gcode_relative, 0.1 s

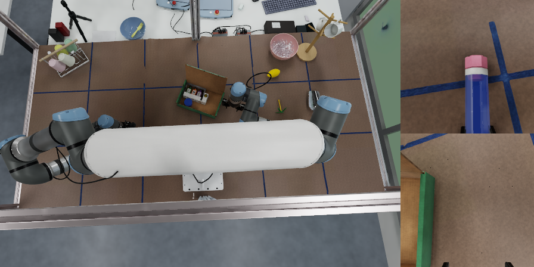R 372 -209 128, 0 -1 -100, -35 -94 1, 67. L 257 463 19, -4 -25 -97, -99 17 0, 30. Camera -148 13 1628, 24 0 -97, -5 -100 -1

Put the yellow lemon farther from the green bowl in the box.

T1 G91 G1 X15.1 Y-16.9 Z0.4 A-0.2 B0.4 C5.4 S66.5
T2 G91 G1 X0.0 Y0.0 Z0.0 A0.0 B0.0 C0.0 S0.0
